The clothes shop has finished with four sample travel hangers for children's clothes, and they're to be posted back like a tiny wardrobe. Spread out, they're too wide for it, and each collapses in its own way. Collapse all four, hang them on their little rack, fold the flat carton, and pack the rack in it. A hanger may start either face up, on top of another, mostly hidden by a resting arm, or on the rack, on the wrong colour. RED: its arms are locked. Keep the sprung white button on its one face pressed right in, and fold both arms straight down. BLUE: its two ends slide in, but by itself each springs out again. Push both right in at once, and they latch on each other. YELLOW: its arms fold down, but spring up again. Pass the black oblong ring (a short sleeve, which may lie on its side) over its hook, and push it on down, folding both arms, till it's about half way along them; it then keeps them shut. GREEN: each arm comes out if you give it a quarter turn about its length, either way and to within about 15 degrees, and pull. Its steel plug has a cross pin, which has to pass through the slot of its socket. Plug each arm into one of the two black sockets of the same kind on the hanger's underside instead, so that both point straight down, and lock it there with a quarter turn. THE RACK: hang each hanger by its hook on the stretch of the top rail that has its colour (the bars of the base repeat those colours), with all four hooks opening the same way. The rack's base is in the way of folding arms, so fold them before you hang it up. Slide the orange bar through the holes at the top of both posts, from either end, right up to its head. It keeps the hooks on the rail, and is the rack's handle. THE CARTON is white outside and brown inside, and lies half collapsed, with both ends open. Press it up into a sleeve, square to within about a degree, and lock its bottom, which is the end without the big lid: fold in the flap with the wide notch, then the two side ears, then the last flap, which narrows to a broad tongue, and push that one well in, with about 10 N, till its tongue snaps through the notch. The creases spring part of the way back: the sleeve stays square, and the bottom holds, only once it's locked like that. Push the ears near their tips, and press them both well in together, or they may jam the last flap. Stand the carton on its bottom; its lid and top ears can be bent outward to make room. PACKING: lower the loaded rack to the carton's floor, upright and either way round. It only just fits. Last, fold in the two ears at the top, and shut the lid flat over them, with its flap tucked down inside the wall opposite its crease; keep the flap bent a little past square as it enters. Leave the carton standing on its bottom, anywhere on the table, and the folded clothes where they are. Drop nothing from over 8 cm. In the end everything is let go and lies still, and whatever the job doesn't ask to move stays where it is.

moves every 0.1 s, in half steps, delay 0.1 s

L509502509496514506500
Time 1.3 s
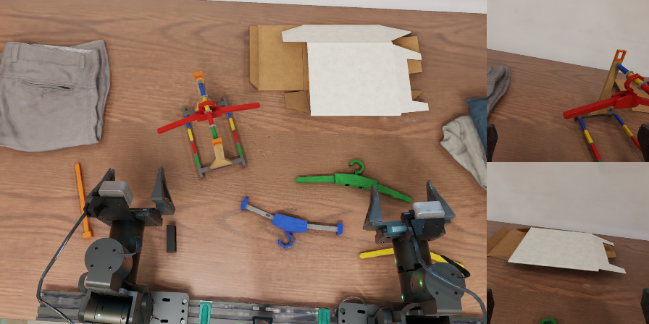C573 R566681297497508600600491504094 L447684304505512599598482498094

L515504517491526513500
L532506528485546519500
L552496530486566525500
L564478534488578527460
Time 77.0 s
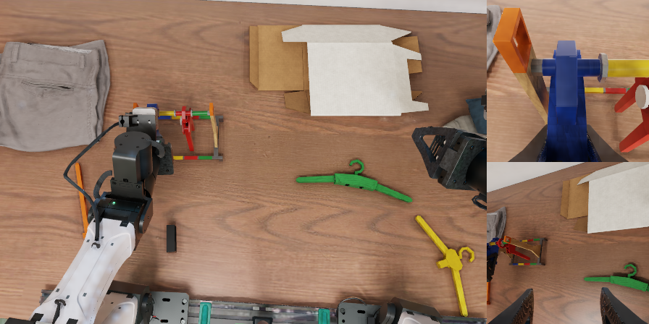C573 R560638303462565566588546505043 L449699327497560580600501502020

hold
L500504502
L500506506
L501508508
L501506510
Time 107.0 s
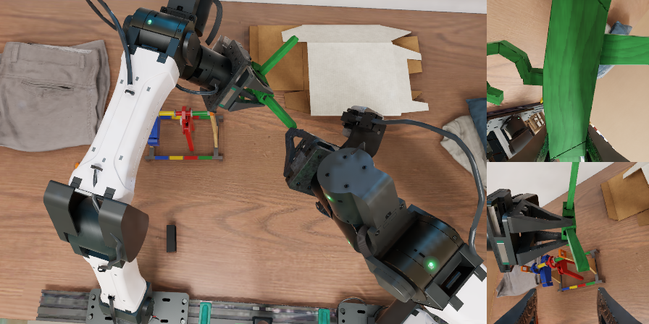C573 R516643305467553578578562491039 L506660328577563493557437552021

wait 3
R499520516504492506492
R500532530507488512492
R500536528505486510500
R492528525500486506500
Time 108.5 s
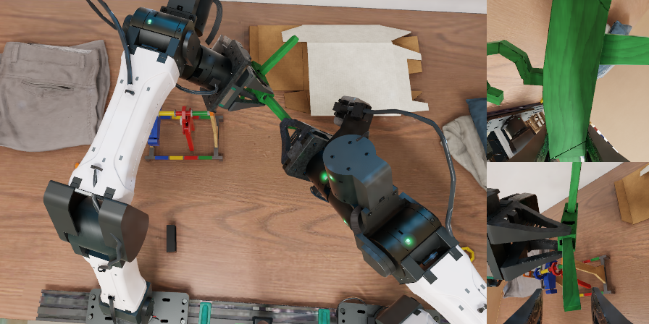C573 R514651313459548578574567498032 L506660328577563493557437552021

R491512521
R493510517
R497508514
R497504512
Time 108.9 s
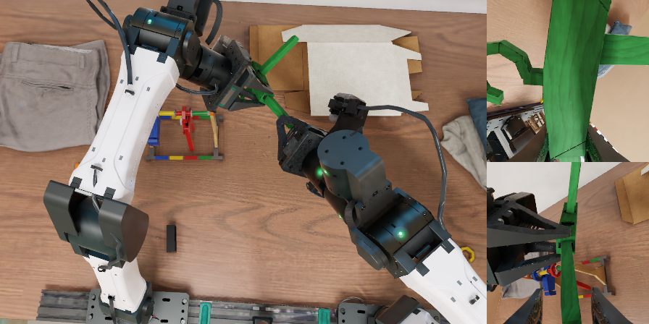C573 R513652314459548577574567498032 L506660328577563493557437552021

R499504512
R497506510
R497504510
R496506506
R498502504
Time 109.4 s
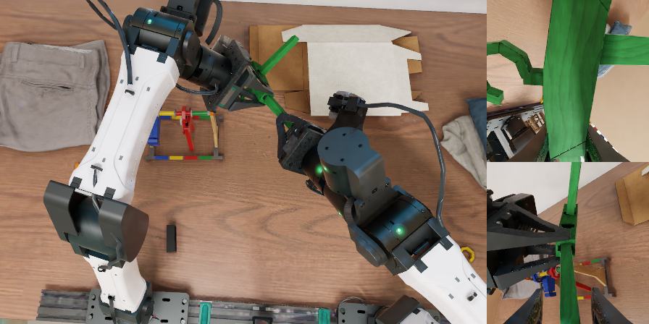C573 R512652315459548577574567498032 L506660328577563493557437552021

hold
hold
hold
R500498502500500500468
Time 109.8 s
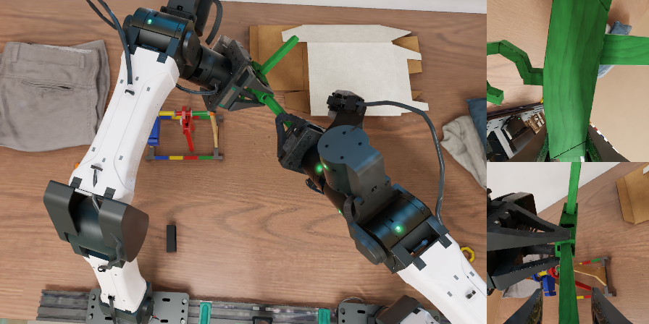C573 R512653316458548577574567498032 L506660328577563493557437552021

R500498502500500500468
R500498500502500500490
R502500500500500498490
R502500500500502498490
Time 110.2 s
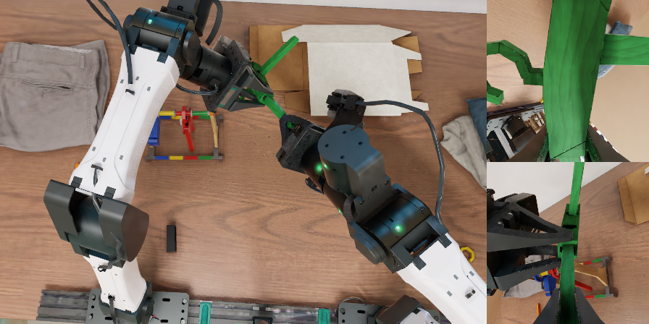C573 R512653316458548577574568499010 L506660328577564492557437552021

R500500500514484471490
R498498500526468442490
R496498500536454417490
R496494500542446405490
R494494498545442401490
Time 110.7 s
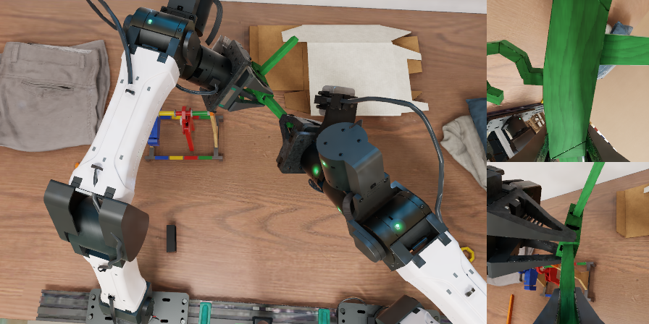C573 R512652316458550576587546517010 L506660328577564492558437552021

R494494498547440399490
R496494498549440396490
R496492500549442396490
R494492498549442394490
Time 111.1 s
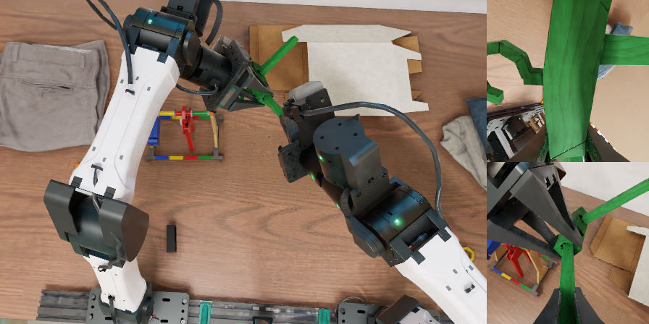C573 R512652316461552576587495549010 L506660328577564492558437552021

R494492498549442394490
R496492498537458423490
R496494498523474452490
R498490494510488477490
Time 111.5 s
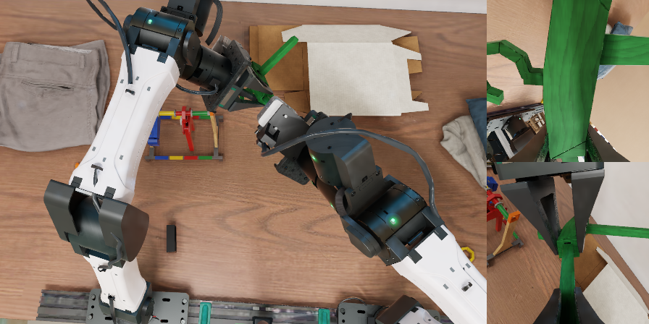C573 R511652316464553577559450563010 L506661328577564492558437552021

R499488490505494488490
R506478476504498494490
R513470461
R518460449
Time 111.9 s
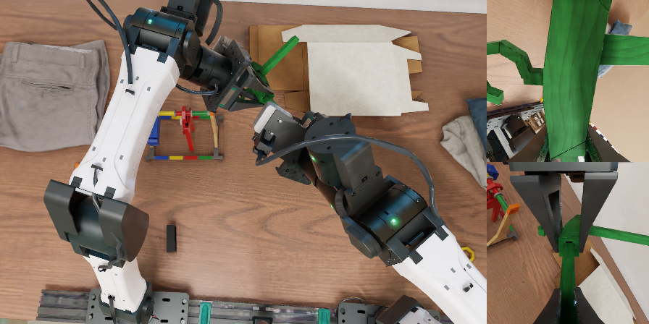C573 R512652315465554577553444564010 L506660328577563492557437552021

R520450442
R513458455 L494504506
R506462466504498506491 L485508513504494506490
R509456485491486509491 L479512519505492510490
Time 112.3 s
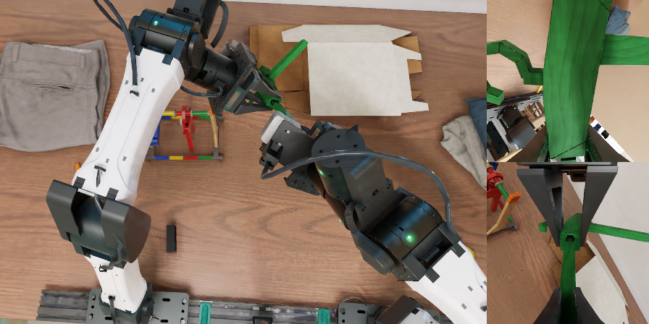C573 R515649311469555577552442562010 L509658325580559488556435552021

R516446499479476510491 L477514520507492512490
R512446497480466507491 L471520516535502510490
R509452491492464503491 L465526512563512510490
R498466472512468499491 L461528489581524508490
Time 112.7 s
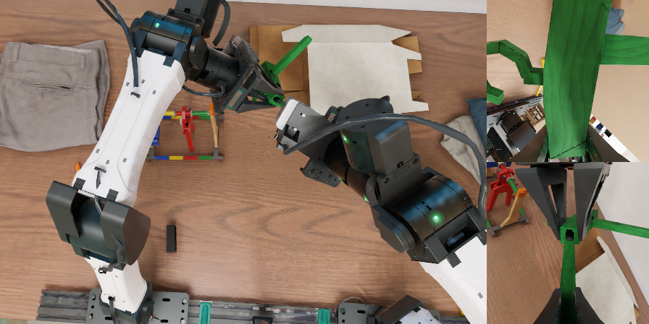C573 R519646312463564568548450573010 L509659328581559493555430544021

R483476463524474498491 L477514463588538502490
R484488449530482494491 L485508455594544499490
R488494441531490488491 L489514455594546499490
R485502457529494484491 L489520455594548499490
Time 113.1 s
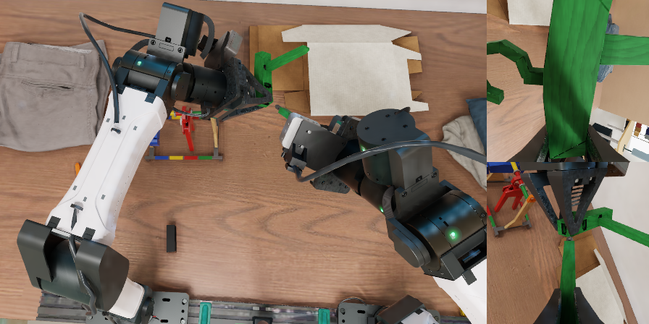C573 R518644307456558568537443573010 L506660326582557509557418497021

R487510479527500480491 L491522455594548499490
R492504505509498479491 L493518458576542499490
R501492520495494480491 L493512462558534500490
R501480520493494488491 L496508472536522500490
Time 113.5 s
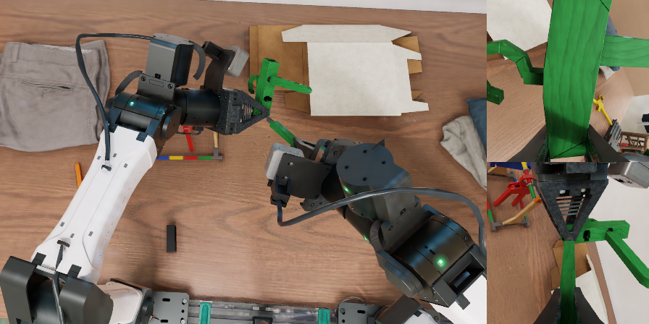C573 R515647304459557571527434570010 L504662322585550516551430449021

R497468510502494500491 L496508476518514499490
R494472496504494506491 L499506480508508499490
R494474494504496506491 L499506482502506498490
R496476494504496506491 L499506482
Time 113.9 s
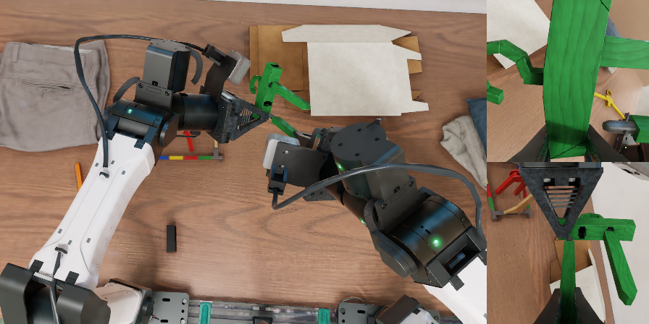C573 R515647306461561569523434572010 L504662321586548516547437439021

R496476496504498506491 L499506482
R496478496502498506491 L499504486
R498484496 L499502492
R500490496
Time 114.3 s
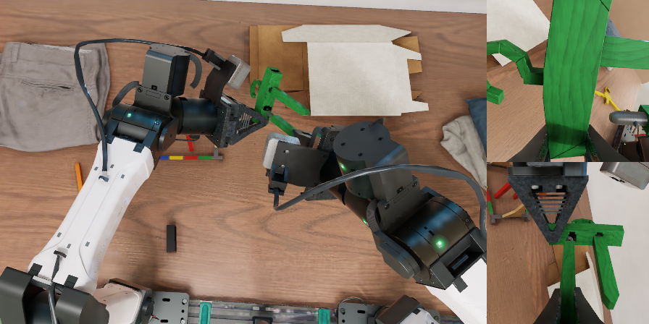C573 R515644306459560569523433571010 L504663319587548515546437438021

R502498496
hold
R502498498
hold
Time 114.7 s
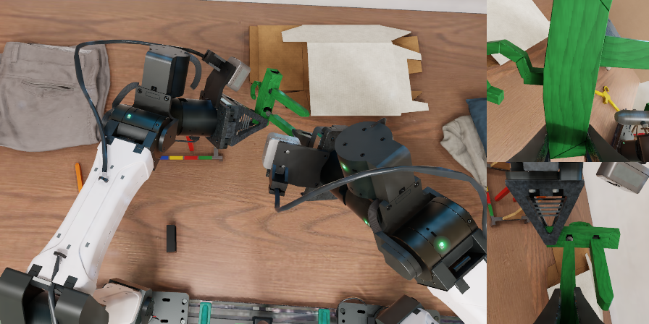C573 R514644306458559569523433571010 L504663318587547515545436438021

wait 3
R502506504
R504510506500502498491
R507516510
R505518510500504496491
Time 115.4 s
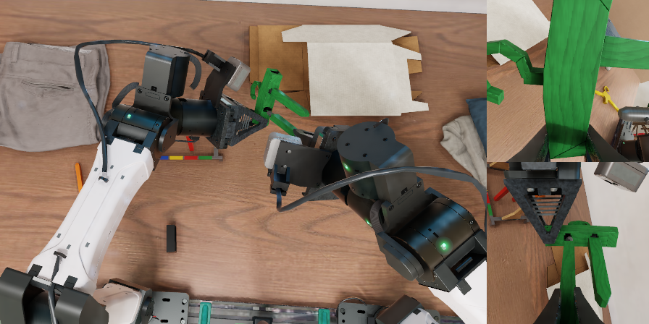C573 R515643306458559569523433571010 L504663318587547515545436438021

R501520510
R499524510
R499524510
R499526510
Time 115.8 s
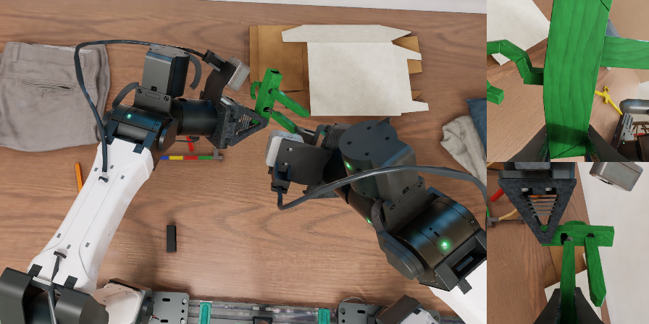C573 R515643306458558570524433570010 L504663319587547515545436438021

R501526508
R501526508
R501526508
R501526508
R500522506
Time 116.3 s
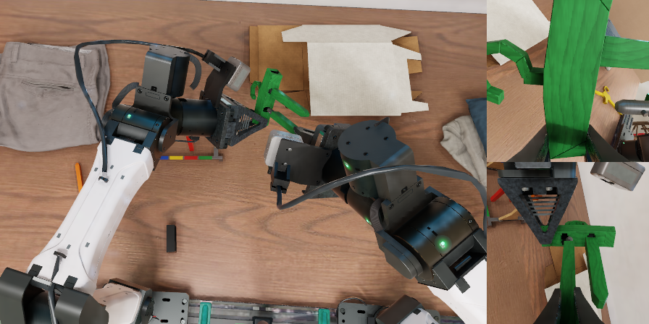C573 R515644307459558570524433570010 L504663319587547515545436438021

R498514506
R498510504
R500506504
hold
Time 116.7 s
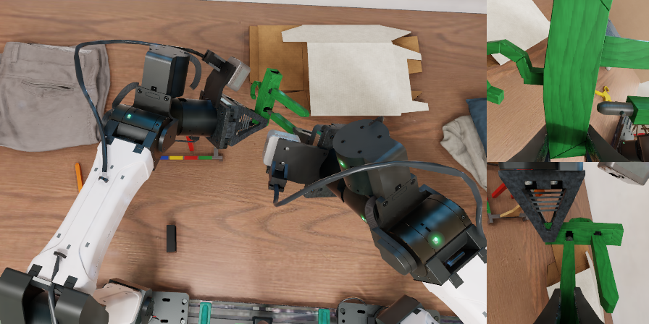C573 R515646307460560569524434571010 L504663318587547515545436438021

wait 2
R498500502
R498502502
R496502504
R496502504
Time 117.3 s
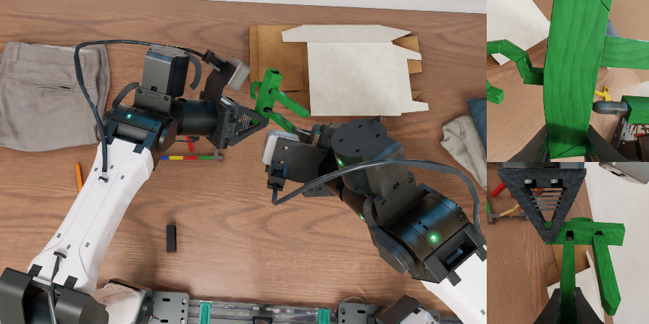C573 R515646308460560569524434571010 L504663318587547515545436438021

R496504504
R496506504
R496506504
R496508506
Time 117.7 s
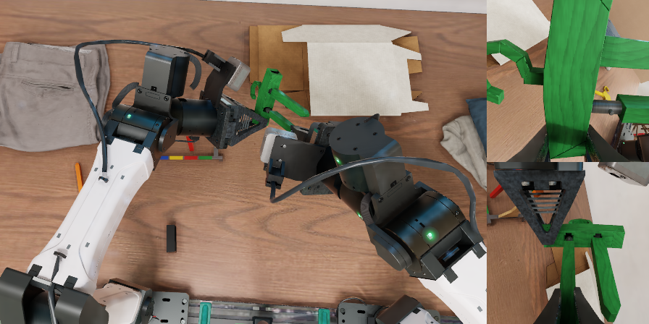C573 R514647309460560570524433571010 L504663318587547515545436438021

R495508508
R493510511
R495510510
R495510510
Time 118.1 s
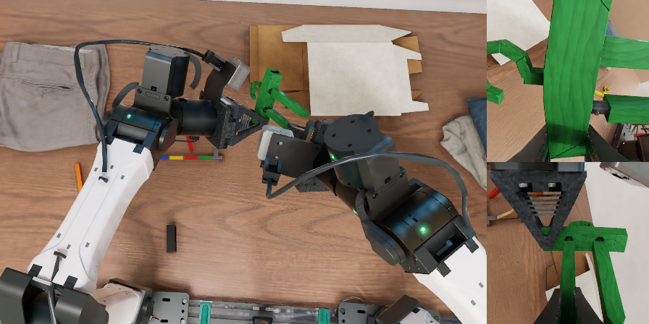C573 R513648310460560570524433571010 L504663319587547515545436438021

R495510510
R493510513
R495510510
R496506506
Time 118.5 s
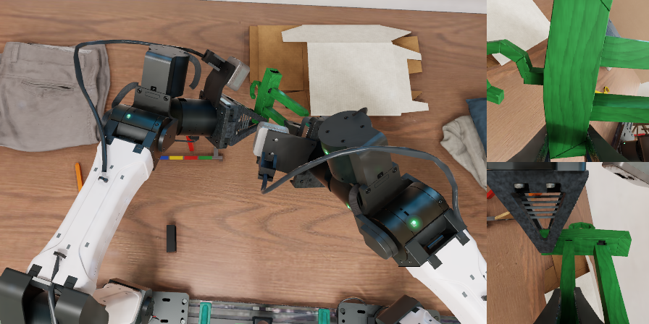C573 R512649312460560570523433570010 L504663319587548515546437438021

R498504504
R500504502 L504498498
R500504502 L504498498
R500504502 L504498498
R500504502 L502498498
R500504504
R500504504
R500504502 L502498498
